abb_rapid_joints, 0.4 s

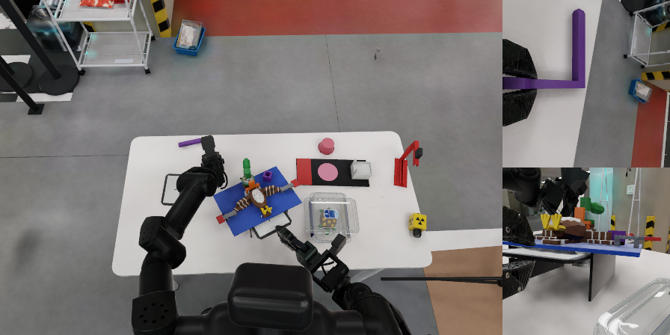R joints 29 -42 19 -128 -110 4 -6, 343 -69 117, 71 63 -30, -23 -20 -95, 18. L joints -54 15 -54 -49 73 23 41, 707 188 22, 70 16 -69, 22 -98 0, 12. Camera 1 41 1280, 45 -2 -89, -3 -100 1
T_ROB_R: MoveAbsJ [28.8,-41.9,18.5,-128.0,-109.7,3.9,-6.4], vmax, fine, tool0;
T_ROB_R: g_MoveTo 17.8;
T_ROB_L: MoveAbsJ [-54.4,15.2,-53.5,-48.9,73.0,23.1,41.0], vmax, fine, tool0;
T_ROB_L: g_MoveTo 12.1;

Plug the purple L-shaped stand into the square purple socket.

T_ROB_R: MoveAbsJ [30.3,-47.2,12.7,-132.7,-115.7,4.1,-12.5], vmax, fine, tool0;
T_ROB_R: g_MoveTo 16.8;
T_ROB_L: MoveAbsJ [-54.5,15.3,-54.1,-48.9,73.5,22.9,41.1], vmax, fine, tool0;
T_ROB_L: g_MoveTo 0.0;
